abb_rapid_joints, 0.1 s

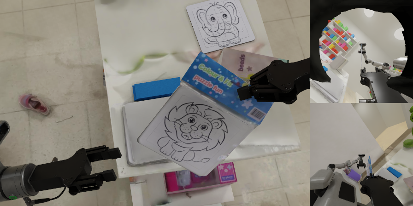R joints 42 68 -76 -55 -54 -107 153, 344 -145 265, -2 93 -36, 74 -23 -63, 3. L joints -23 -93 109 51 24 99 -111, 283 73 182, -2 -97 26, -73 19 65, 49. Camera 197 13 749, 30 -5 -95, -17 -99 0
T_ROB_R: MoveAbsJ [41.6,68.1,-76.0,-54.6,-53.8,-106.8,153.5], vmax, fine, tool0;
T_ROB_R: g_MoveTo 3.3;
T_ROB_L: MoveAbsJ [-23.3,-92.5,108.8,50.7,24.3,98.6,-110.6], vmax, fine, tool0;
T_ROB_L: g_MoveTo 49.0;

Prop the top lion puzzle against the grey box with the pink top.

T_ROB_R: MoveAbsJ [45.2,65.2,-77.8,-46.6,-56.9,-111.0,147.4], vmax, fine, tool0;
T_ROB_R: g_MoveTo 0.0;
T_ROB_L: MoveAbsJ [-19.9,-90.3,108.4,54.9,23.7,98.6,-111.8], vmax, fine, tool0;
T_ROB_L: g_MoveTo 50.1;
